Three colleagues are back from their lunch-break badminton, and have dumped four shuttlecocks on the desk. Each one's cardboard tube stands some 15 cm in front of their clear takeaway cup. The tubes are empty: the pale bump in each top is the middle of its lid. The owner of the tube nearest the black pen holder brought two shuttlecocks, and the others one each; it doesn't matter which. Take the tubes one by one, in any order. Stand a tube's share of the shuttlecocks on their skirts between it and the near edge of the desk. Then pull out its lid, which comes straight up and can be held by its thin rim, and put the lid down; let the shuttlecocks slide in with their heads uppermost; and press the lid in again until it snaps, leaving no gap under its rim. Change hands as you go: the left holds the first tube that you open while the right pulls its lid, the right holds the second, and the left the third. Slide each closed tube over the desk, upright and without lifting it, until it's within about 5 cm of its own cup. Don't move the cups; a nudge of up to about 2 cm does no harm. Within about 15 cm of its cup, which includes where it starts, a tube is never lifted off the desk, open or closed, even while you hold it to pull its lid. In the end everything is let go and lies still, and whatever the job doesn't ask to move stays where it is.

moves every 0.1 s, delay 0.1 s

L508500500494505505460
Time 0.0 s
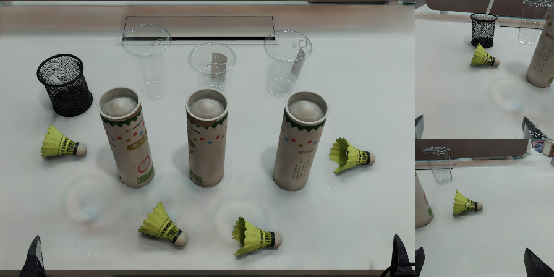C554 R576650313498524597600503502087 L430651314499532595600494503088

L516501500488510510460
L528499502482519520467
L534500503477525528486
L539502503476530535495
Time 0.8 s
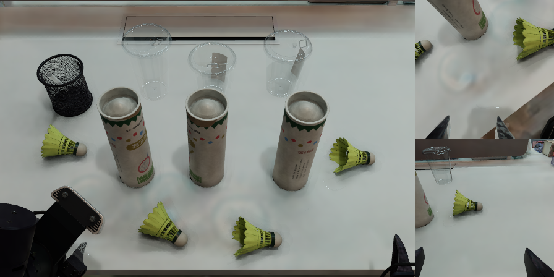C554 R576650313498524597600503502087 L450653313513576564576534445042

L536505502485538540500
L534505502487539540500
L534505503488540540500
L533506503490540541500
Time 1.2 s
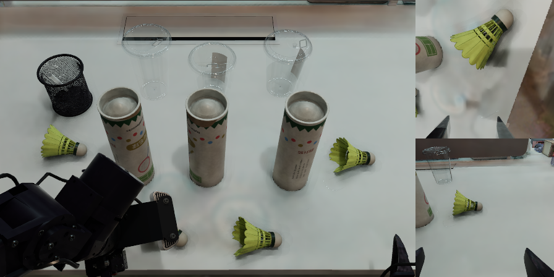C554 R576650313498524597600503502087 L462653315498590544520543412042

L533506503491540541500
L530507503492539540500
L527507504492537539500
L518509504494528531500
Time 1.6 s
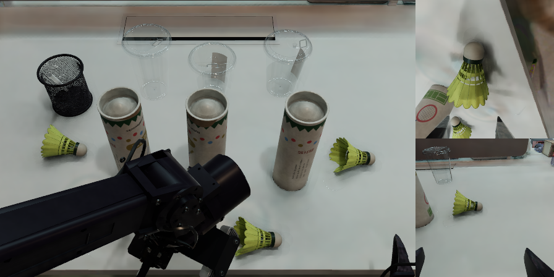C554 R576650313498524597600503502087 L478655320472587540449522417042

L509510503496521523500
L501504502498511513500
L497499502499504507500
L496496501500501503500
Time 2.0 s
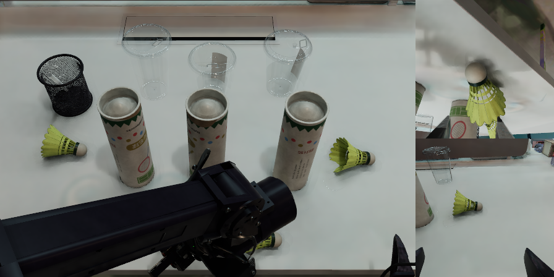C554 R576650313498524597600503502087 L484657322463582544428504431042

L496497500
L496498500
L495498500
L496498499
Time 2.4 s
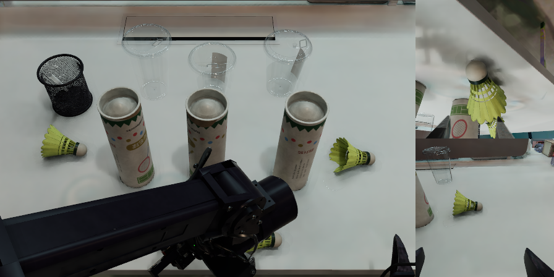C554 R576650313498524597600503502087 L483657322462581544427504431042

L497498500
L499499500
hold
hold
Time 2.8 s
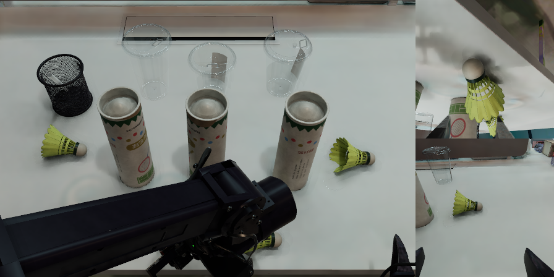C554 R576650313498524597600503502087 L483657322461581544427503431042

hold
L500511502
L499523504500499500500
L499535508500498500500
L498541510
L497534509
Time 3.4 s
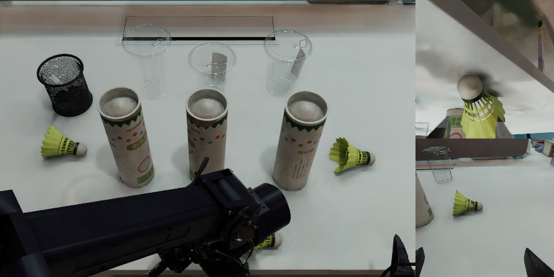C554 R576650313498524597600503502087 L481665323460581543428501430042

L498524508
L500513506
L501507503
L501503501
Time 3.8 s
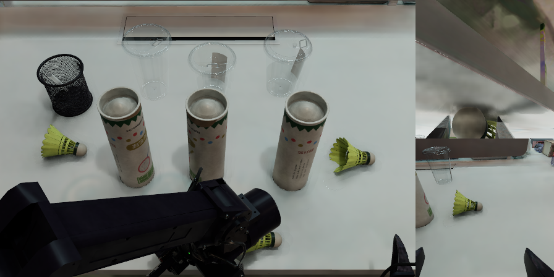C554 R576650313498524597600503502087 L480673325460581543429502430042

L500503500
L500503500
L500502500
hold
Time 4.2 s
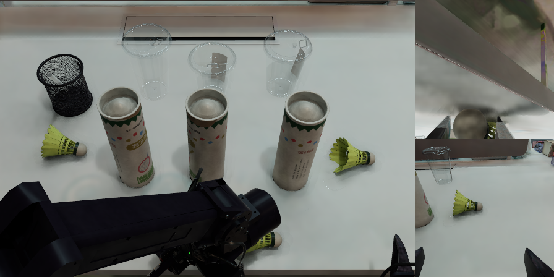C554 R576650313498524597600503502087 L480673325460581543428502430042

hold
hold
L500501500500499500460
L500501500500499500460
L501501500500499499473
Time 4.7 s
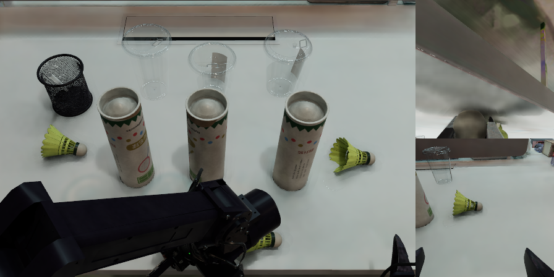C554 R576650313498524597600503502087 L480673325459580544428502430022

L501501499500500499484
L502501499500500499484
L501501499500500499484
L500491500499497495490
L500482501500495491490
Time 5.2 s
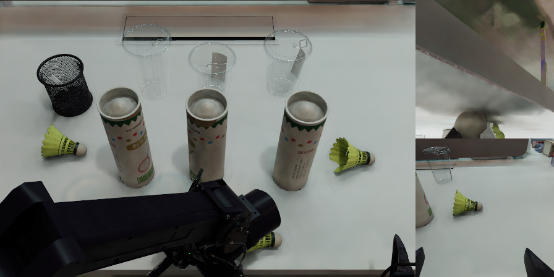C554 R576650313498524597600503502087 L480673325460581543429502430017

L495474506501484475490
L491473511502475462490
L489475516502469451490
L491478516501468448490
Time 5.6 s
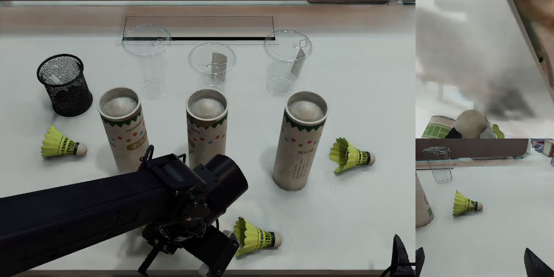C554 R576650313498524597600503502087 L477667327481591537451524416017

L492479516500469445490
L492479518500471444490
L491481519499475442490
L491481521498478440490
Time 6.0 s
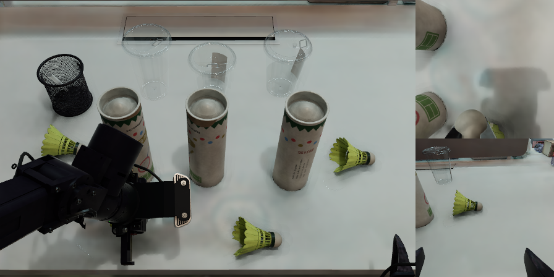C554 R576650313498524597600503502087 L472664330522590537504537407017

L487483521498485440490
L485483521499492440490
L489490516501499454490
L493495510503504469490
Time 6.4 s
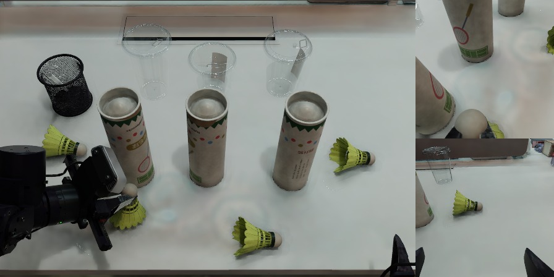C554 R576650313498524597600503502087 L467663337572553545549507413017

L498499506505504485490
L501504502504502494490
L501502501503501498490
hold
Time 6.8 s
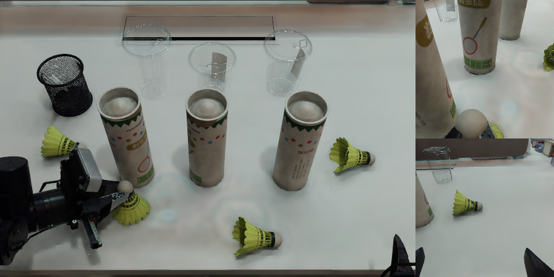C554 R576650313498524597600503502087 L467665339582537544547500412017

L501498500
L501498500
hold
hold
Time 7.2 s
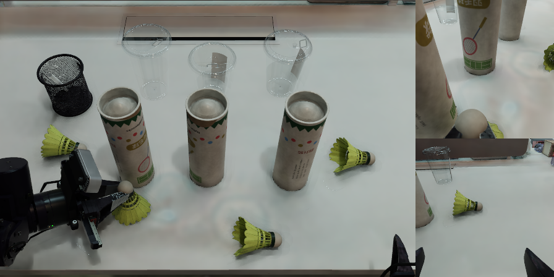C554 R576650313498524597600503502087 L467665339583535544547500412017

hold
L500499500500500500525
L500499500500500500525
L493496496500500500520
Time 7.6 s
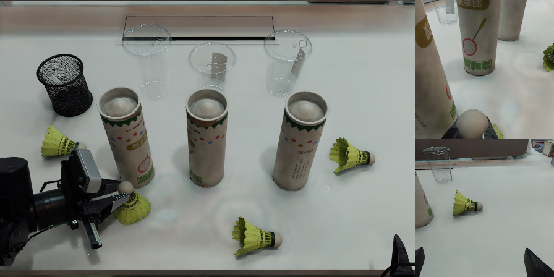C554 R576650313498524597600503502087 L467665339583535544547500411029

L486492493
L477488494488496497500
L473487497475492495500
L477492505459485492500
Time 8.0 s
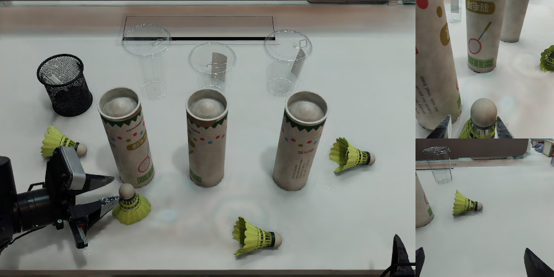C554 R576650313498524597600503502087 L461661338582537544550492414041

L483498510447480490500
L486502514442474492500
L486503514441472494500
L486505514441469497500
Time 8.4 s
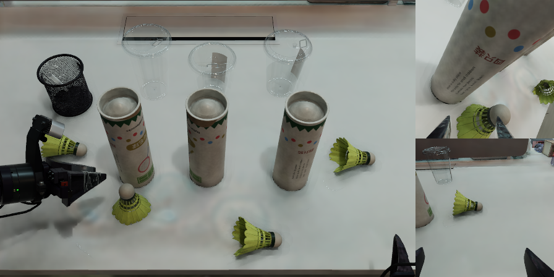C554 R576650313498524597600503502087 L455655343577553537564443449041

L487506513442467500500
L487505513444464504500
L487504513446461508500
L486504513451458515500
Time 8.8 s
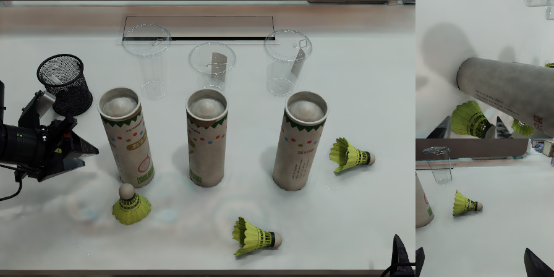C554 R576650313498524597600503502087 L452653353564574523570432523041

L485504513454456520500
L483503513462453527500
L482503512468452533500
L481504513479453538500
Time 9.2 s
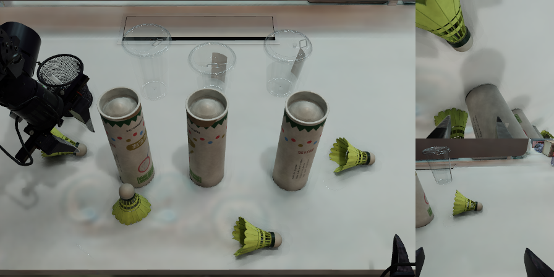C554 R576650313498524597600503502087 L449653365534594507551475582041

L479505513488455542500
L479506510496465536500
L481508504501475528500
L486503500501487516500
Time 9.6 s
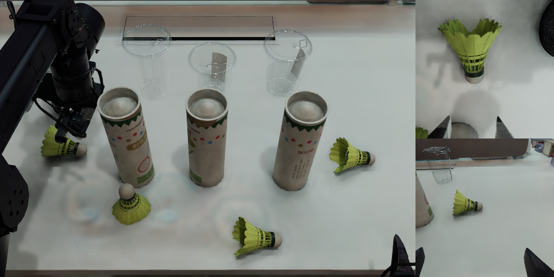C554 R576650313498524597600503502087 L445659374490599501512501599041

L487498500501494509500
L491496497499498505500
L492497497499499504500
L493497496499499504500
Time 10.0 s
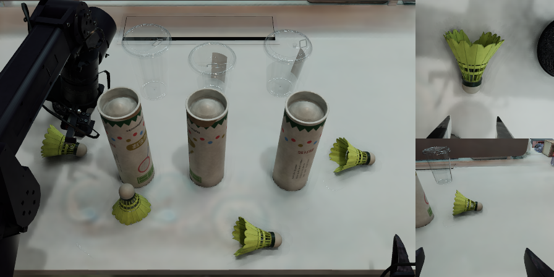C554 R576650313498524597600503502087 L444659375482598502504499600041

L493498496499499504500
L495497497
L497497499
L498497499
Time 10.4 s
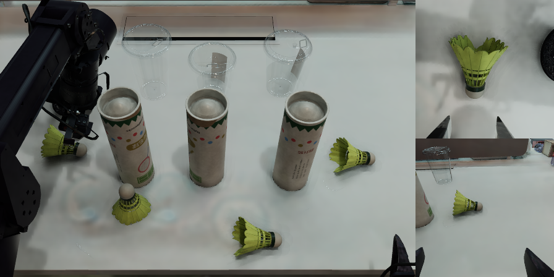C554 R576650313498524597600503502087 L442660374479598500504500600041

L499498500
hold
hold
hold
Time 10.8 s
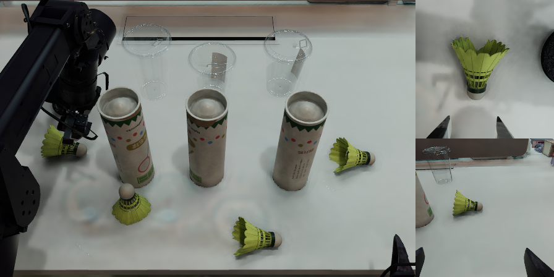C554 R576650313498524597600503502087 L442659374479598500503500600041

L497510500500502500500
L495521500500504500500
L493533504501505500500
L492538506502505500500
L494532506502504499500
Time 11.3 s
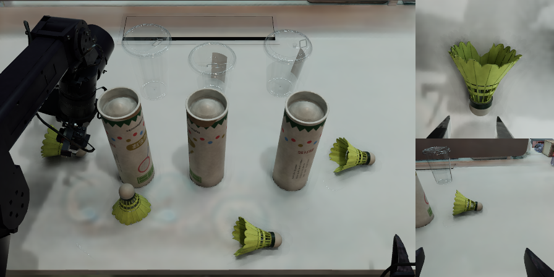C554 R576650313498524597600503502087 L440666372478598499506502600041

L496522506502502499500
L498510505
L500504503
L501502501
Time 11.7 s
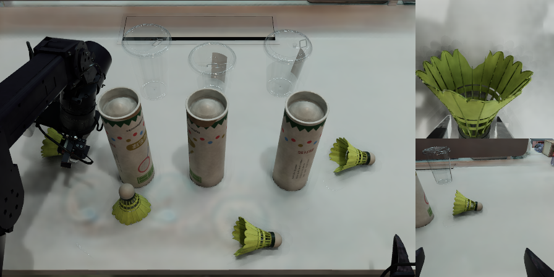C554 R576650313498524597600503502087 L438675374478598501508501600041

hold
hold
L501501500
L501500500
L502492500
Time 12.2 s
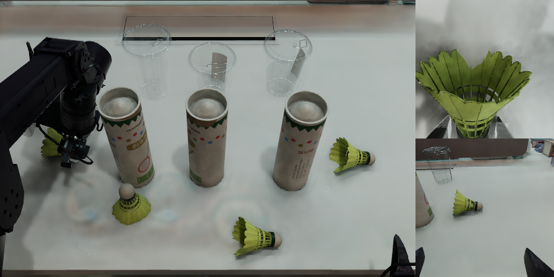C554 R576650313498524597600503502087 L438676374478598502508500600041

L503485500
L508470494498500496500
L513460486495499492500
L510462492498500497500
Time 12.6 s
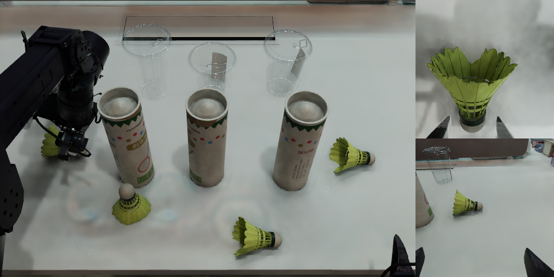C554 R576650313498524597600503502087 L439668374481598501509500600041

L505471500501500505500
L501487503501500506500
L500500499499500504500
L499505497
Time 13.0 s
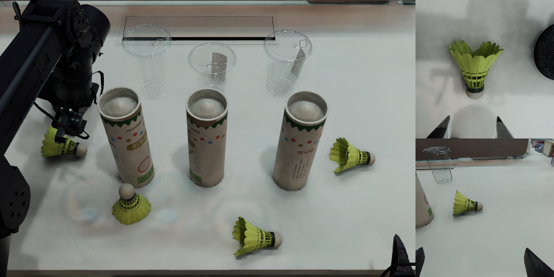C554 R576650313498524597600503502087 L442657374480598503510499600041

L498504499
L498502500
L498502500
L499502500
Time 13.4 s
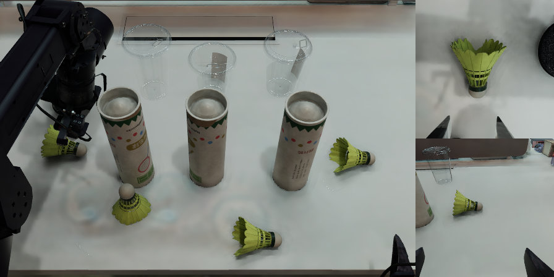C554 R576650313498524597600503502087 L442658373479598502510500599041

L499502500
L500502500
hold
hold
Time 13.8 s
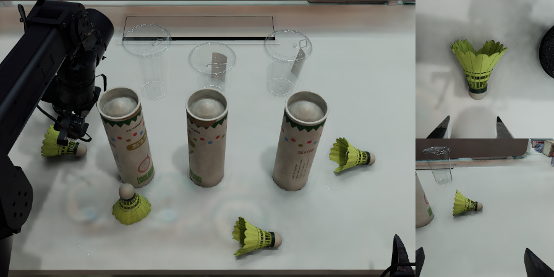C554 R576650313498524597600503502087 L442659373479598502510500600041

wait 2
L498512500
L495523501
L493532504
L493532506503501499500
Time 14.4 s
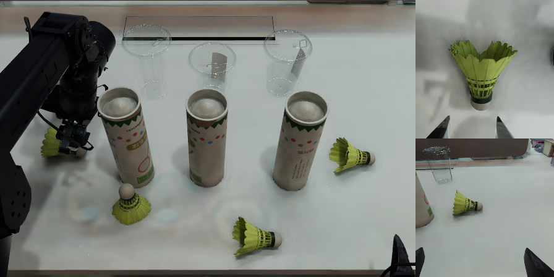C554 R576650313498524597600503502087 L440666372478597499509503600041

L495525506503502499500
L497517506503502499500
L499506505
L500500503
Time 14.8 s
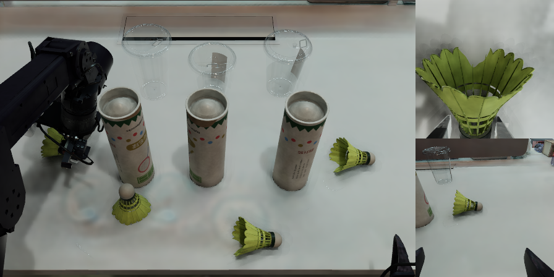C554 R576650313498524597600503502087 L438676373478598501509501600041

L500498502
L500498501
L500497501
L500498500
L500498500
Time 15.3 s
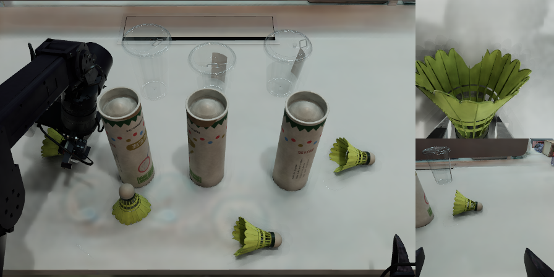C554 R576650313498524597600503502087 L438676374478598502510501600041

L501498501
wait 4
L500499500
L500498499
L501490499
L502483499
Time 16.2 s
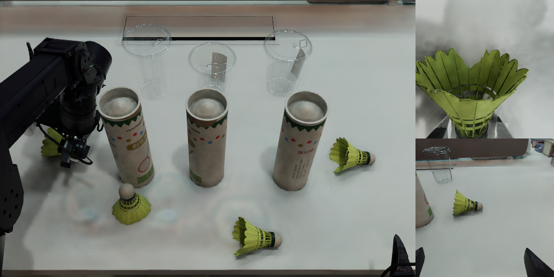C554 R576650313498524597600503502087 L438675374479598502510500599041

L509469490496499496500
L515460481493497492500
L511466489497499502500
L505477503503501514500
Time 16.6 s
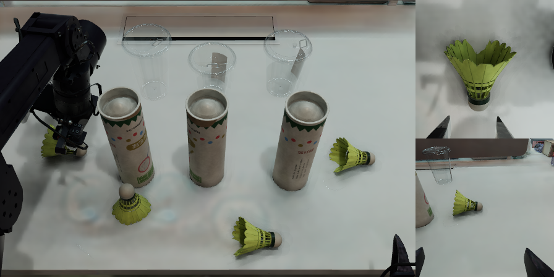C554 R576650313498524597600503502087 L440665373484599500509501600041

L501492507503501513500
L499502501500500507500
L496505498498499503500
L495504499
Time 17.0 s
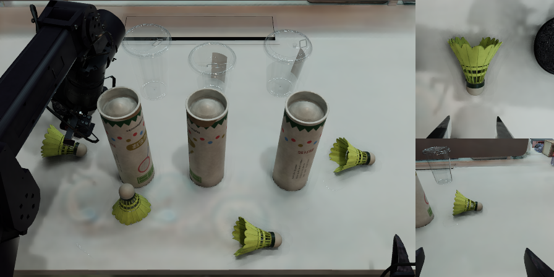C554 R576650313498524597600503502087 L443658374474596504512499599041

L497504499
L498504499
L498504499
L499503499
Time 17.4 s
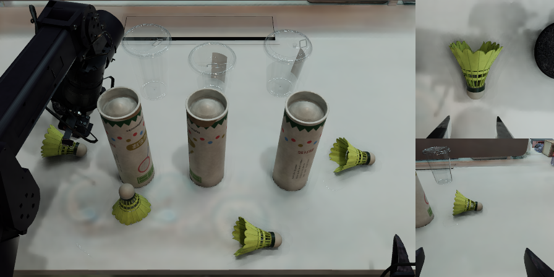C554 R576650313498524597600503502087 L442658374472596503511500599041

hold
hold
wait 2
L497511501
L494523501
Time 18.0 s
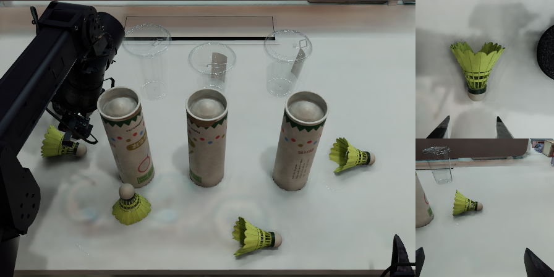C554 R576650313498524597600503502087 L442660373472596502511501599041

L492531504
L491530506504501499500
L493523507504501499500
L495515508504501499500
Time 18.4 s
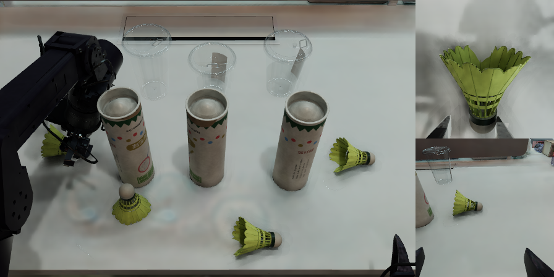C554 R576650313498524597600503502087 L439674372471596500510503599041

L497504506503501499500
L499499504
L500497503
L500497502
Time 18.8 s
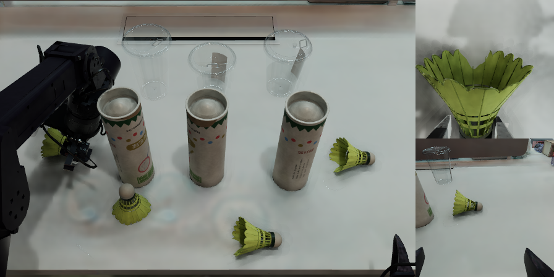C554 R576650313498524597600503502087 L438676373471596502510501599041

L500497502
L500497502
L501497502
L501498501
L501498501
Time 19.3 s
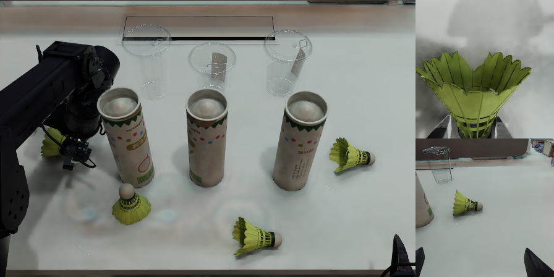C554 R576650313498524597600503502087 L438676373471596502511501599041

hold
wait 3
L500499500
L501492499
L503485499
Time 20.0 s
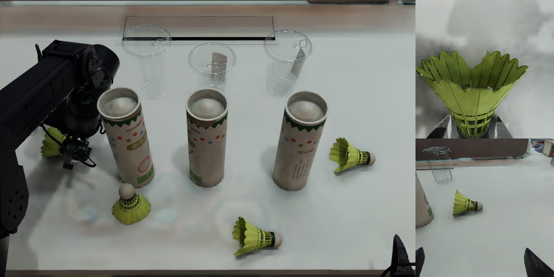C554 R576650313498524597600503502087 L438676374472596503511500599041

L507470494497499494500
L510460487494497488500
L509464492497499493500
L504474499501501500500
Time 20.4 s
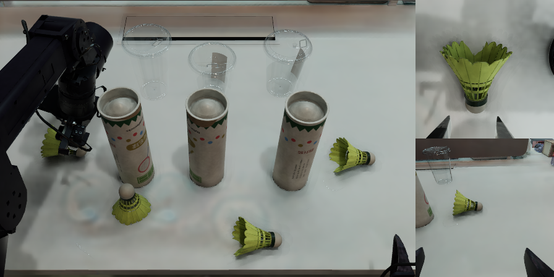C554 R576650313498524597600503502087 L440665373479598502510500599041

L502489502501501503500
L500498500
L499504498
L499505499
